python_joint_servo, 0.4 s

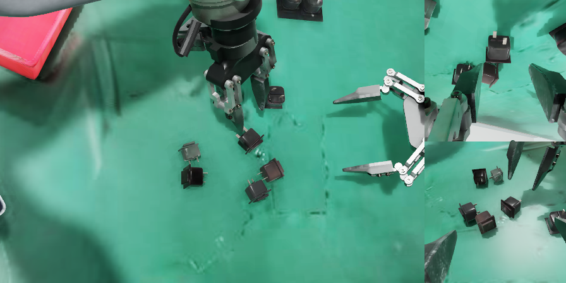R joints -119 -12 59 113 56 9 -45, 324 -128 96, 0 83 -56, 100 0 0, 88. L joints -34 -62 81 -91 144 -1 -67, 363 -21 59, -38 -38 -85, 70 -71 0, 43. Camera 150 213 697, 26 -26 -93, -7 -97 25
right.servo_j([-2.071, -0.214, 1.026, 1.975, 0.980, 0.153, -0.784])
right.gripper.move(0.088)
left.servo_j([-0.601, -1.081, 1.420, -1.582, 2.509, -0.009, -1.163])
left.gripper.move(0.043)

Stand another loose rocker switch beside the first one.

left.servo_j([-0.585, -1.112, 1.434, -1.548, 2.529, 0.034, -1.187])
